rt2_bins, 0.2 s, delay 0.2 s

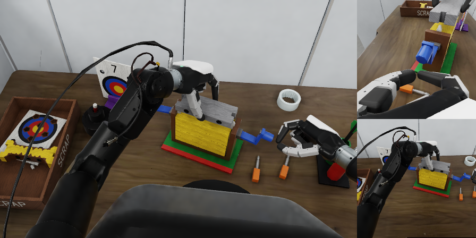R 460 -214 122, -6 92 -38, 100 6 1, 3, tips -5 132 176, -4 153 173, -14 122 115, -33 124 111, -52 128 109. L 532 -35 177, -24 -41 -88, 87 -50 0, 57, tips 10 103 184, 8 179 179, 17 123 114, 36 124 110, 55 128 108. Camera -3 21 815, 61 2 -79, 4 -100 0

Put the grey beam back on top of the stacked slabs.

0 128 128 128 128 128 128 249 128 128 128 128 128 128 128 128 128 128 128 128 128 128 128 128 128 125 129 128 128 164 128 128 128 128 128 128 128 128 128 128 128 128 128 128 128
